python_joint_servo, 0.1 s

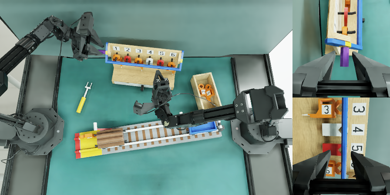R joints 2 21 18 -92 75 41, 192 -31 190, 97 20 -13, 13 -1 99, 34. L joints 66 -5 20 134 -65 -92, 287 192 229, -5 -68 -73, -100 8 -1, 28. Camera -198 26 1035, 33 -2 -94, -1 -100 1
right.servo_j([0.033, 0.374, 0.310, -1.597, 1.314, 0.716])
right.gripper.move(0.034)
left.servo_j([1.159, -0.082, 0.343, 2.341, -1.129, -1.612])
left.gripper.move(0.028)

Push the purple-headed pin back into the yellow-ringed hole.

left.servo_j([1.197, -0.101, 0.330, 2.357, -1.185, -1.619])
left.gripper.move(0.030)
